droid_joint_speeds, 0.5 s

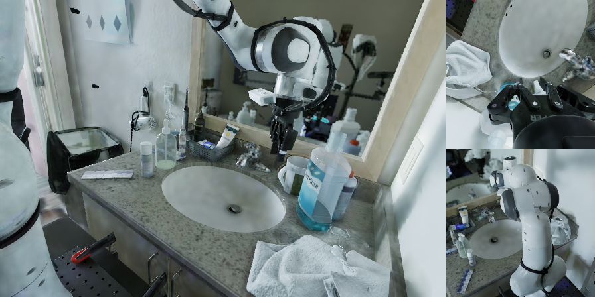R joints -7 12 -15 -110 1 119 30, 550 -222 159, -6 -2 -100, 80 59 -5, 49. Camera -35 -369 403, 80 45 -39, 53 -84 11

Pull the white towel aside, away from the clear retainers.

[-0.03, -0.28, -0.08, -0.37, -0.07, 0.11, 0.17, 0.43]
